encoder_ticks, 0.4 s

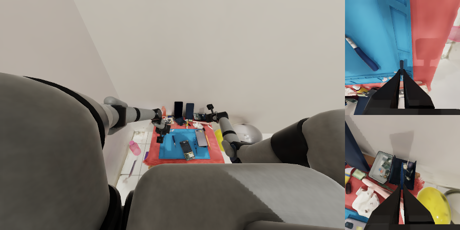R joints -12 1 11 -70 -21 35 -32, 653 -245 45, 63 18 -75, 26 -96 -1, 5. L joints -53 20 -82 -56 -78 -38 -24, 496 124 32, 14 -3 -99, 17 99 -1, 6. Torso joints 263. Base. Camera 64 61 674, 71 0 -71, 0 -100 0
1914,2057,2176,1253,1812,2447,1689,5,1450,2272,1115,1411,1166,1618,1779,6,263,0,0,2048

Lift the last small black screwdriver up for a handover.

1789,2023,2237,1505,1784,2322,1731,18,1421,2359,1113,1276,1297,1697,1734,1,259,0,0,2048
